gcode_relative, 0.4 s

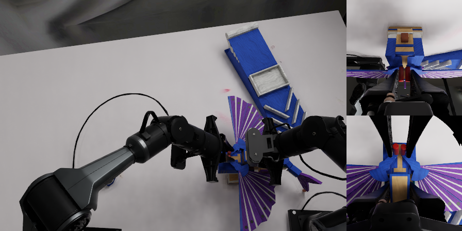R 183 -154 128, 6 43 -90, 99 -11 2, 31. L 189 -88 149, -9 -62 -78, 99 -13 -1, 21. Camera -4 -1 843, 42 6 -91, -8 -99 -10

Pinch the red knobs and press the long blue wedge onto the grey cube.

T1 G91 G1 X0.6 Y0.3 Z-0.2 A0.0 B0.0 C0.0 S0.0
T2 G91 G1 X0.0 Y0.0 Z0.0 A0.0 B0.0 C0.0 S20.1
